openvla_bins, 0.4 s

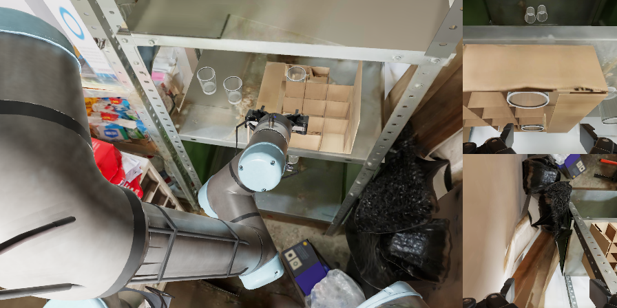R 455 -60 352, 19 -1 98, -97 -13 19, 87. L 123 -108 779, 24 -44 87, -97 -14 19, 80. Camera 751, -11 -48 -87

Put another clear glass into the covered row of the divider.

128 128 128 128 128 128 255 114 120 135 131 128 128 234
